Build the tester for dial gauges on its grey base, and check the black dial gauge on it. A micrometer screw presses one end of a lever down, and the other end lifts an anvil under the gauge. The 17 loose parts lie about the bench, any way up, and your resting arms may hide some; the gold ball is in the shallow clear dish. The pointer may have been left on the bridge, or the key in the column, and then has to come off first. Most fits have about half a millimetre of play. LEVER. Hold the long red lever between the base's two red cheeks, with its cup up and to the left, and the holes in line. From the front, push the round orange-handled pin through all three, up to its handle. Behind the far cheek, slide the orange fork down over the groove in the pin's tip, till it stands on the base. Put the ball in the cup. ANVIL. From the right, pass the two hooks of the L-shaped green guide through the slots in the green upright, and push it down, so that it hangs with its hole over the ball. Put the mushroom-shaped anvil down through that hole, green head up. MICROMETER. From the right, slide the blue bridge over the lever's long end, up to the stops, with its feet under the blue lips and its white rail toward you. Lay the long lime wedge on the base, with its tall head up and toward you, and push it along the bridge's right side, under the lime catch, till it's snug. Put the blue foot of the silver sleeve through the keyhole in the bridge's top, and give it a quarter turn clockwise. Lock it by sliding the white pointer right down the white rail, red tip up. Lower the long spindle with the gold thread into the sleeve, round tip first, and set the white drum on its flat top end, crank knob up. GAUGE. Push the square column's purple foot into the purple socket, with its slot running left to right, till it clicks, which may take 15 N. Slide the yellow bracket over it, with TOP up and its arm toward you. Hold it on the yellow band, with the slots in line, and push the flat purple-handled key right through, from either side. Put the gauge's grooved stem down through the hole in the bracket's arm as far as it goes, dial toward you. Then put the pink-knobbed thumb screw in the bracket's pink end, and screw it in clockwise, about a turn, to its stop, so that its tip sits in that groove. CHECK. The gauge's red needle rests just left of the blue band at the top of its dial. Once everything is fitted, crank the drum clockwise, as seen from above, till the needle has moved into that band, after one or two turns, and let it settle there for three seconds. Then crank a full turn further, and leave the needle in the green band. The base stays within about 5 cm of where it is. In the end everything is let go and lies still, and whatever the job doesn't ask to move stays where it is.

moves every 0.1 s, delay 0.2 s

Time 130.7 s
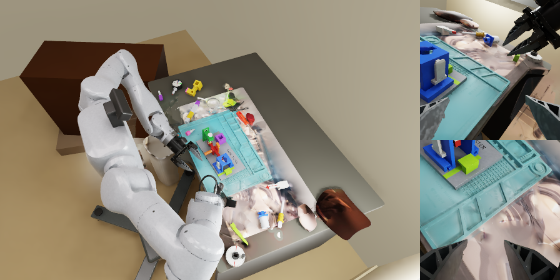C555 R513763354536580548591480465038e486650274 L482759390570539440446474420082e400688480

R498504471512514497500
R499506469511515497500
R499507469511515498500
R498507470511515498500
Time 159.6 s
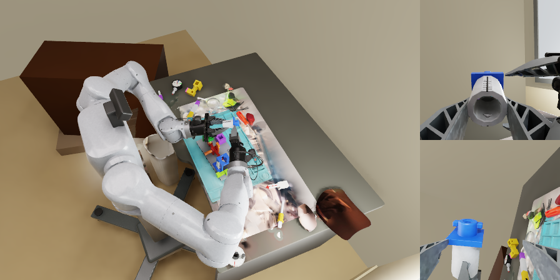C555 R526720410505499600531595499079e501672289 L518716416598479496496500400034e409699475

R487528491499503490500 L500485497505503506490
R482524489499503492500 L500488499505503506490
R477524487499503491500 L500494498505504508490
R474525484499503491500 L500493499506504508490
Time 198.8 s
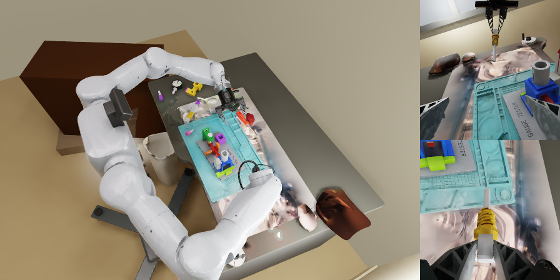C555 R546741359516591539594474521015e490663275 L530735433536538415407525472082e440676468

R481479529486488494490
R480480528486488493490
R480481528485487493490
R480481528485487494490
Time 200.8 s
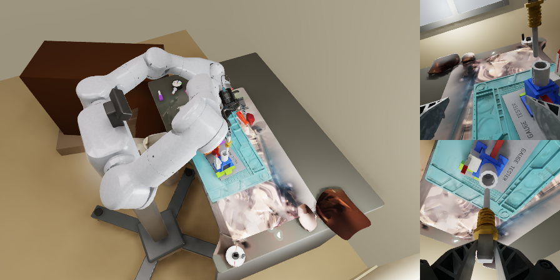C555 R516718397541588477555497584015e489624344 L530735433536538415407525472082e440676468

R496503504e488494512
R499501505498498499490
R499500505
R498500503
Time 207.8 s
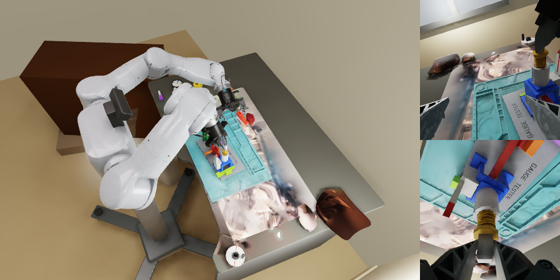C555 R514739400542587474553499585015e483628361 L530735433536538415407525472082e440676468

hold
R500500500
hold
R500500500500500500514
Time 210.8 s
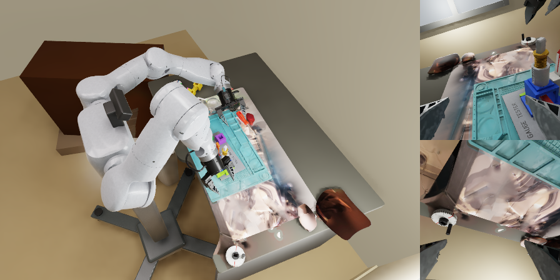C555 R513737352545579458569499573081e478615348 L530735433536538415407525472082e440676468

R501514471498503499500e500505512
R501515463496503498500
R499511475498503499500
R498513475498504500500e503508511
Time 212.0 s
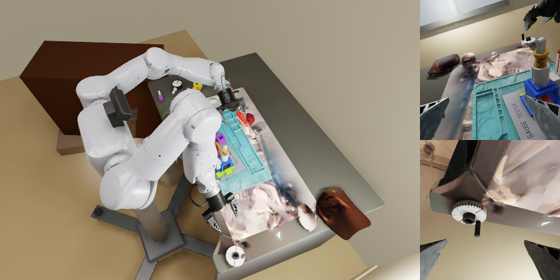C555 R514753321543574448578499563081e487627354 L530735433536538415407525472082e440676468

R501519479499503499500
R498520476499503500500e512524505
R498517481499502501500e508521507
R499510487
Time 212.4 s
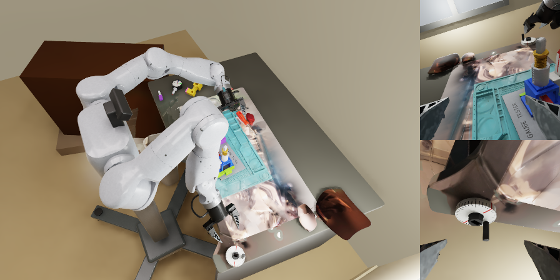C555 R515760313543572446579498561081e492635356 L530735433536538415407525472082e440676468

R501509491
R501509492
R501509493
R500507494500501500500
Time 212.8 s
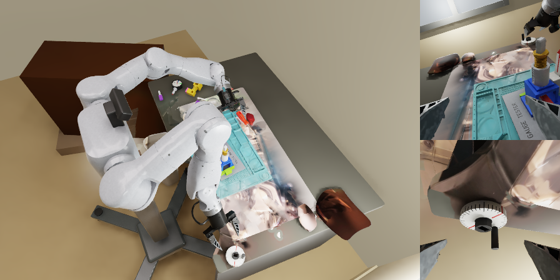C555 R515764308542571444580499560081e495641357 L530735433536538415407525472082e440676468

R500506495
R500505495e501508504
R500505496e500507505
R501504496
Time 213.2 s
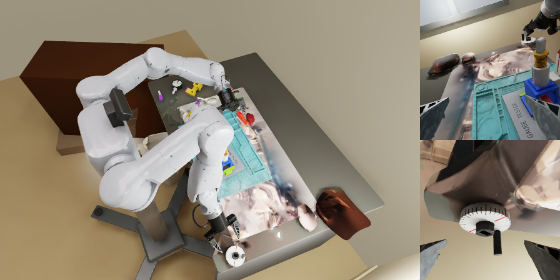C555 R516767306542572444580499560081e496644356 L530735433536538415407525472082e440676468

R500505496
R500504497
R499502499
hold
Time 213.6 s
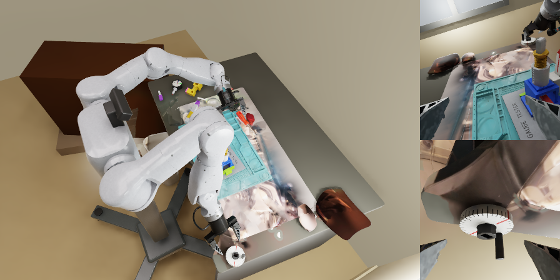C555 R516768304542571444580499560081e497646357 L530735433536538415407525472082e440676468

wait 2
R503509496499502500500
R507517492498504500500
R510520487499503500500
R510520484
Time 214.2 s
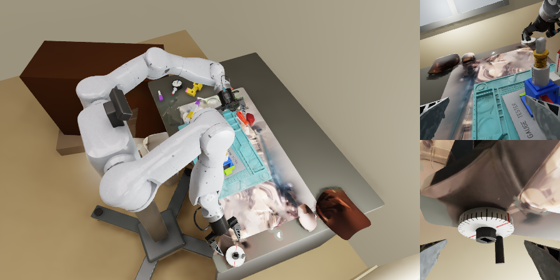C555 R517771304541571443581499558081e498648357 L530735433536538415407525472082e440676468

R505512488
R502507493
R503506495
R502504496499500500478
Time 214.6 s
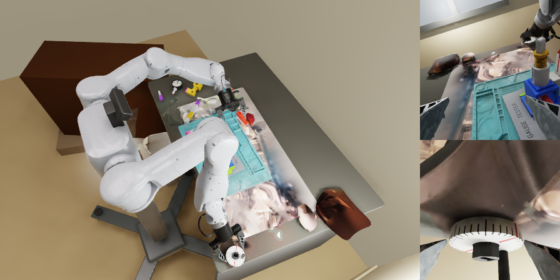C555 R520777299540571442582500557081e501655355 L530735433536538415407525472082e440676468

R500502498499500500478
R500500500500500500485
R500500500500500500485
R500500500500500500485
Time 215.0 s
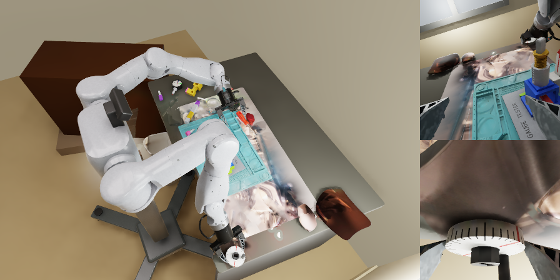C555 R521778298540570442582500557076e501656355 L530735433536538415407525472082e440676468

R500498500
R500496500
R500489500
R500482500
R501479500
R502479500e496478495
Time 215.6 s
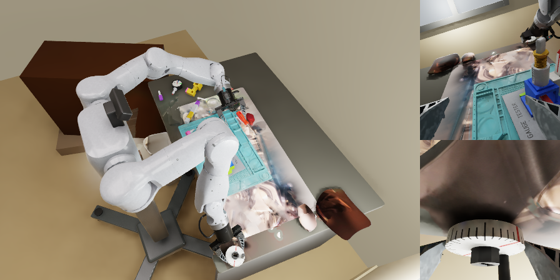C555 R520776298540571442582500557076e501654355 L530735433536538415407525472082e440676468

R502487500e498485494
R501494500
hold
hold
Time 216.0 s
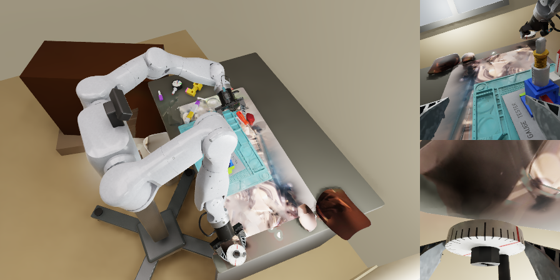C555 R521770298541570441582500557076e499648354 L530735433536538415407525472082e440676468

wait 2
R499493508500499500490 L493501502494495500500
R498486516500498500490 L487502504488490499500
R499481526500494499490 L483505507486489499500
R500479531500491499490 L484505505487490500500
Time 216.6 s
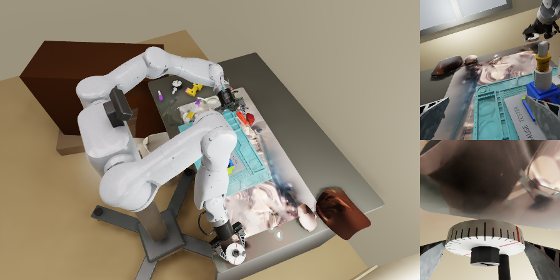C555 R520768299540570442582500557076e498646354 L529735433540533415409524466082e437677469

R500482529500491500490 L488503503490492500500
R500482529500490500490 L488503503491493500500
R499481531500489500490 L489502504490492499500
R499480533500488500490 L488504504489492499500
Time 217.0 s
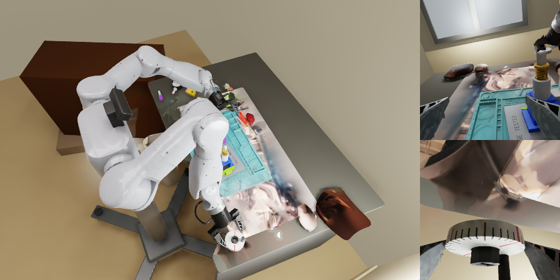C555 R519761310546570446575500566076e492638359 L524736435552518416415519451082e428679475

R501487521500492499490e490486500 L491504502493495500500e484512504
R500488521500492499490e491487498 L491504502494495501500e483511504
R497487528501491500490 L491500504491493499500
R498482535501488500490 L487504505490492499500
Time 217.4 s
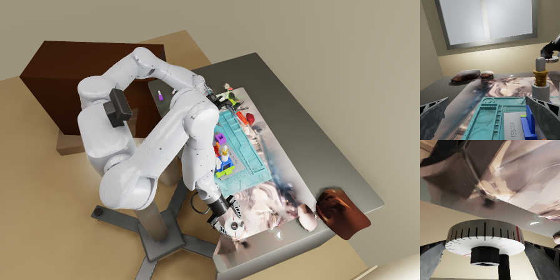C555 R519755321554570453566501576076e485631362 L521736436559508420419513442082e422683477

R500487521500492499490 L491504503494495500500
R500488521500493499490e490488498 L495503501497498501500
R498486528500491500490e488486496
R498484536501488500490
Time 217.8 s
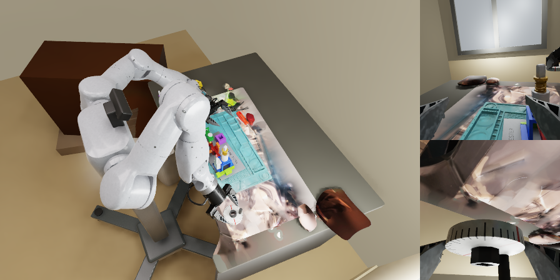C555 R518749331559570460555500583076e479625363 L518737437565500424424508435082e417686478

R500489522501493499490 Le494506500
R499489521500493499490 Le494507500
R498487528500490500490
R498484536500487500490e486485493
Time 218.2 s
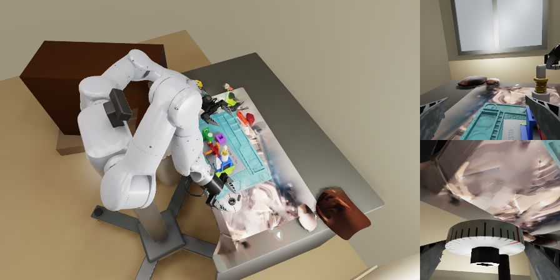C555 R518745342563571468545500589076e473621363 L518737437565500424425507435082e416686478

R500489522500492499490e497491491
R498491522501493500490
R497488529500490500490
R498485536501488499490
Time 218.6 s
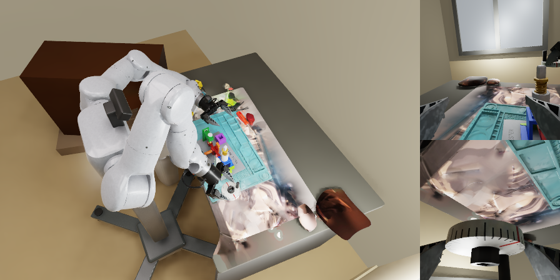C555 R517740352567571477532501595076e469616361 L517737437566499425425507434082e415687478

R500490523501493499490e497493492
R500490523500493500490e501494490
R497490530501490501490 Le496506499
R498487537501488500490 Le495506499
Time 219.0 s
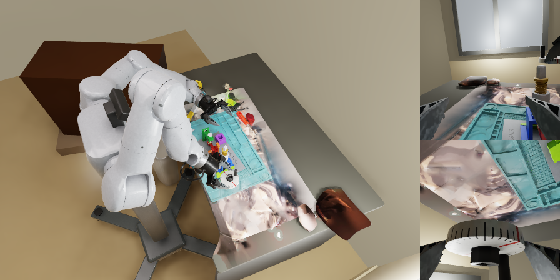C555 R516736363570570485520501598076e464613360 L517737437566499425425507435082e415687478

R500491522500493499490
R500491524501492499490e502497493
R498490531500489500490e504496490
R496488537501489501490
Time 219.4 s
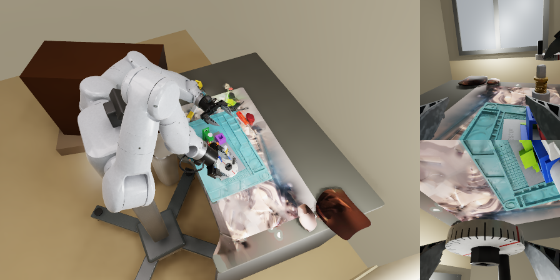C555 R516732374571571495506501600076e461611359 L517737437566500425425507434082e414689478

R498492523501493500490
R499493522501493499490e504499496
R498494525500492500490e508500496
R497495527501493501490
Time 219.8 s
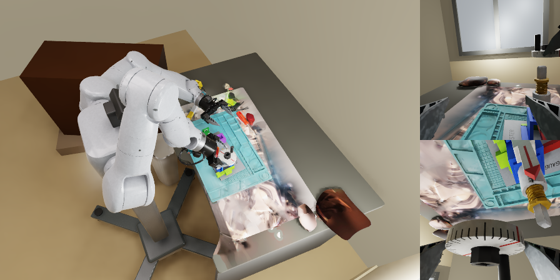C555 R515728385571571504493501600076e460609356 L518736437566499425425507434082e414689478

R498496522501494500490
R499497516500495500490
R499500512500496500490e510503499
R500502511e514505499 Le496505499
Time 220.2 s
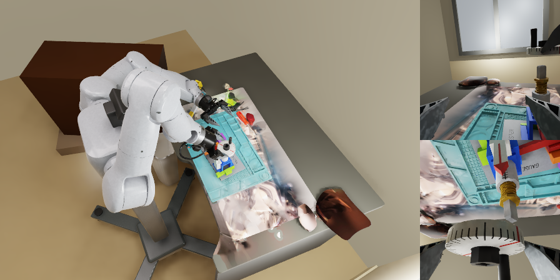C555 R514727394570571511483500599076e462610356 L517737437566499425425507434082e414689478

R498506509 Le496505499
R498505508500499501490
R499503506
R499503506500498500490e510504499
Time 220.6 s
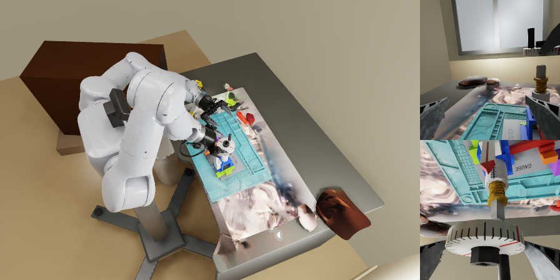C555 R514727397570571513481500598076e465611356 L517737437566500425425507434082e413690478

R499503506e512505499 L501498500
R498504505
R499503505
R500502503
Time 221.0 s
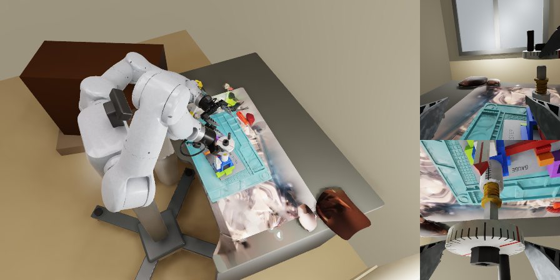C555 R514728399569571515479501598076e467612356 L518736437566499425425507434082e413690478

hold
hold
hold
hold
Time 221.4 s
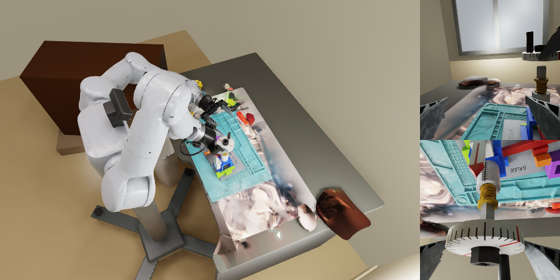C555 R514728400569571515479500598076e468613357 L517737437566499425425507435082e413690478

R500502501500501500490
R500504500500503499490
R499506500500504499490
R498506501e508507504
R499505501e510506501
R499506500
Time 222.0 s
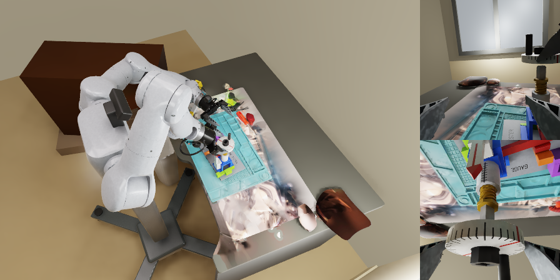C555 R514730400571570512482501598076e469614359 L517737437566500425425507435082e413690478

R499506500
R500506500
R500506500
R501505499
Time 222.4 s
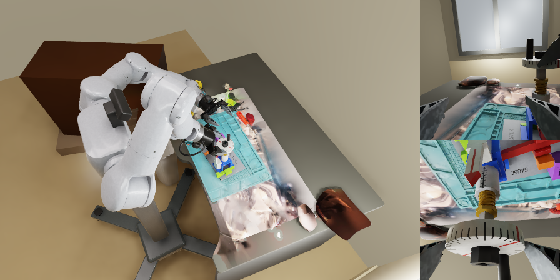C555 R513732401570570512483501599076e471616359 L517737437566500425425507435082e413690478

R501505500e509506500
R500505500e510507500
R499507499
R499505500
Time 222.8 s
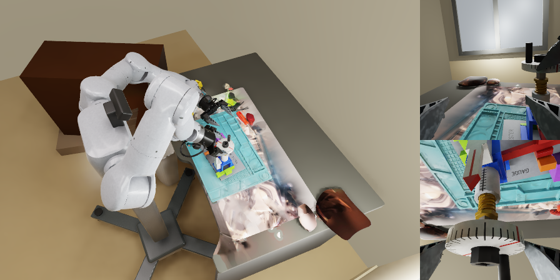C555 R514734401571570512482501598076e473618360 L517737437566500425425507435082e413690478

R500505500
R500505500
R500506500
R500505500
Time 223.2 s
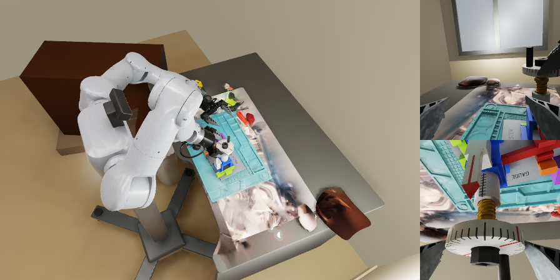C555 R513736401570570512483500599076e475620360 L517737437566500425425507435082e413690478

R501505500
R501506500
R500506499
R500505499e507506500
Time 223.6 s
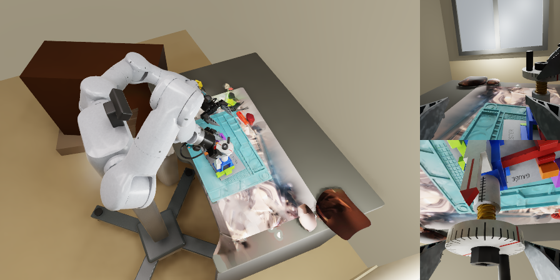C555 R514737401570570512483500599076e475621361 L517737437566500425425507435082e413690478

R500503500e506505499
R500502499
R500500500
hold
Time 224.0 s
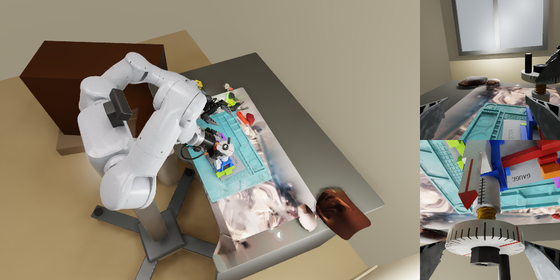C555 R514738401571569512483500598076e477623362 L517737437566500425425507435082e413690478

hold
hold
hold
R500500500500500500514 L494505506500495502473
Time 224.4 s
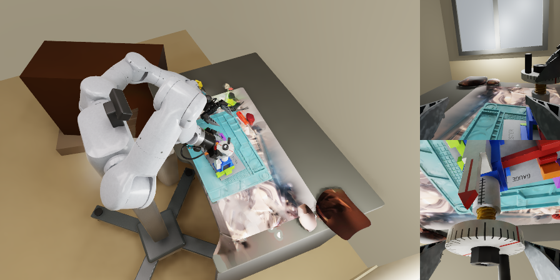C555 R514738401571570512483500599076e477623362 L517737437566500425425507435082e412690478

R500500500500500500508 L487509512499490505473
R492492499500500500506 L482512514498486508469
R485484497 L483511513497484509483
R498477505502502503500 L484509510497484508491
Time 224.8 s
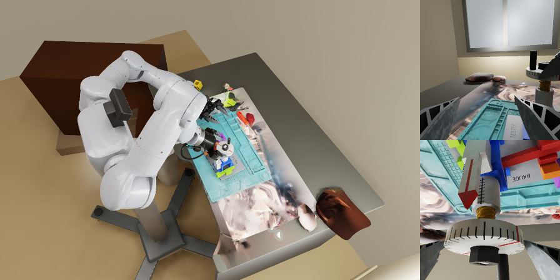C555 R514738401571570512483501599081e477622361 L515739441573502432432503427054e407688479

R516475512504505506500 L484509510498485508500
R519480512505505504500 L489505505498491505500
R520489510506508506500 L489505507498490505500
R522496509506511511500 L488508510498485508500
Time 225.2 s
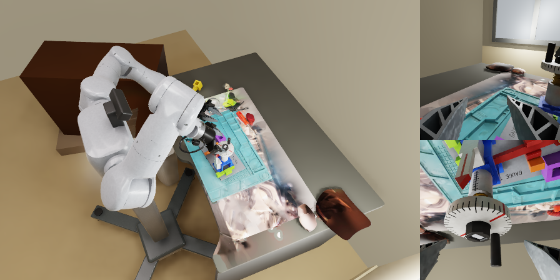C555 R514731403567573512486497599081e476618355 L510742445586509449449494414042e396684481

R526497511508513514500 L483510511497483509500
R524499510508513514500 L484509510497484508500
R522500509508513514500 L484510510497484509500
R520502509508512514500 L484509509497483509500
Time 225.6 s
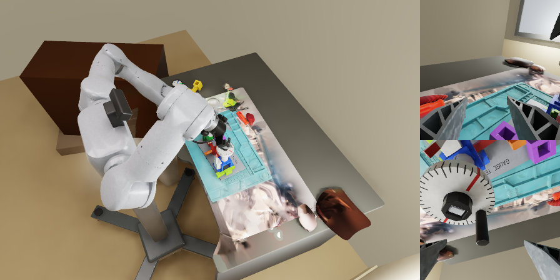C555 R522729407556582510501487599081e482619349 L506745451593517469470488405042e388681481

R519503508508512514500 L484509509497483508500
R518504507507513514500 L484509509497484508500
R517504507507513514500 L484510510497484509500
R516505508508512514500 L485509510497483508500
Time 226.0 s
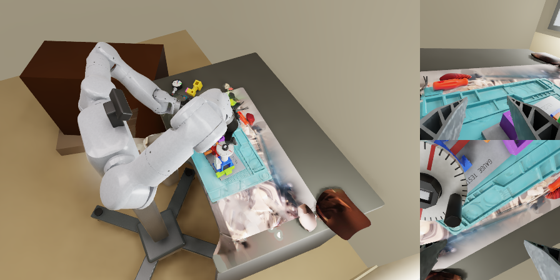C555 R529729411541591511521479596081e490624343 L500749456596528492496483402042e382679481

R515506508508512514500 L485509509497483508500
R515507507507512514500 L485510508496484509500e495504498
R514508506507512514500 L485509509497484508500e497505498
R513508506508513514500e516526493 L485509510497483508500
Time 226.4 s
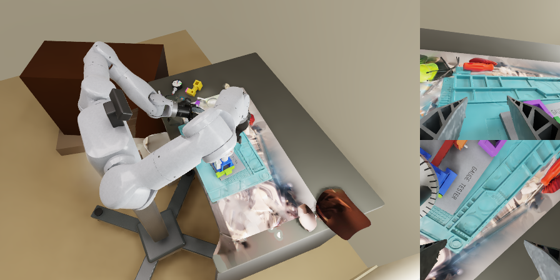C555 R535731414524596515541476588081e496631341 L494753461591540514523481405042e380679481

R511509505508513515500 L485510509497483508500
R510510505508512515500 L488508507497484508500
R511511505507512514500 L488508507497484508500
R510511505507512514500 L489507507497485507500
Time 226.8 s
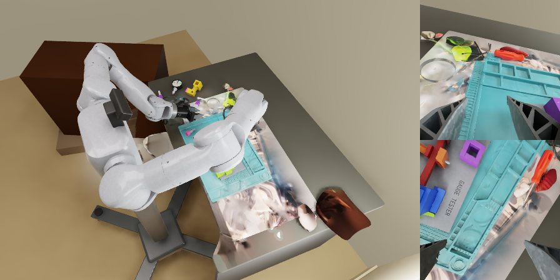C555 R539734417508597523560477576081e502640338 L487757467578551535550483415042e380680480

R508512504507512514500 L490506508497484507500
R508513503507512514500 L490506509497484507500
R507513502507512515500 L492504508497484506500
R506514502507512515500 L492504510498483506500
